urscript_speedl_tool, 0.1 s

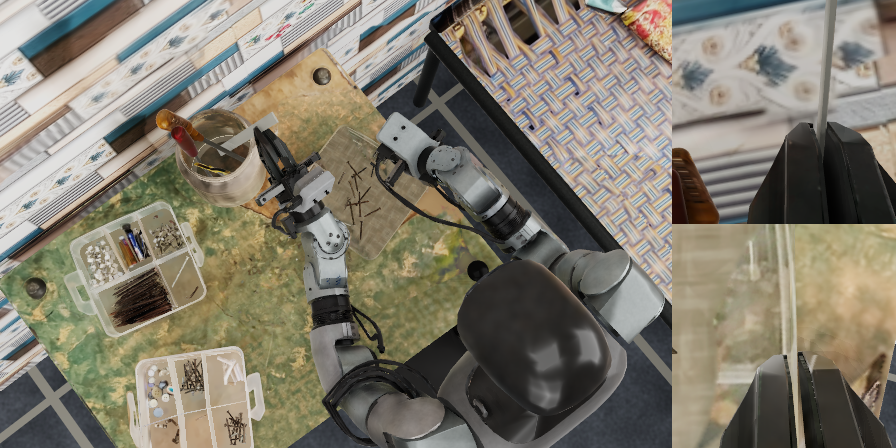R 90 1244 353, -54 74 39, 58 0 81, 2. L -92 1037 319, -48 -44 76, 76 22 61, 2. Camera 1258, 1 98 18, 100 -1 0

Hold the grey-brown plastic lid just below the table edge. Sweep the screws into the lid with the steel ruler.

speedl(in_tool([0.000, 0.004, -0.001, 0.00, 0.00, 0.00]), a=5) # right
rq_move(255) # right
speedl(in_tool([0.010, -0.004, 0.006, 0.03, 0.04, 0.01]), a=5) # left
rq_move(255) # left
